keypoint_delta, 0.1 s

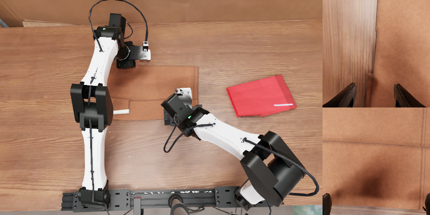R 75 856 279, -1 88 48, 100 -2 6, 89. L -123 848 495, 24 95 17, 5 17 -99, 39. Camera 906, 0 94 33, 100 0 0

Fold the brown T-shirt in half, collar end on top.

R502495500505495517514493504 L507495502501501501501497509
